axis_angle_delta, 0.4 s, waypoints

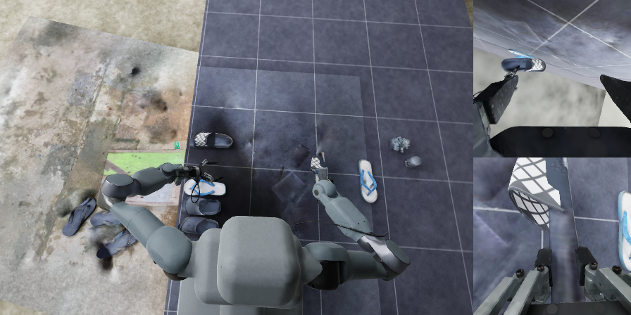R 404 -437 156, 38 -31 -87, 4 -93 36, 22. L 414 146 190, 23 -86 -45, 89 38 -27, 97. Camera 70 49 1541, 30 1 -95, 5 -100 1

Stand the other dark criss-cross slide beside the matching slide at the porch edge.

right position: -0.2 15.7 4.5; rotation: 0.90 0.35 0.27 18.3; gripper: 0.0
left position: 2.2 -4.9 5.1; rotation: -0.77 0.18 0.62 20.4; gripper: 9.7
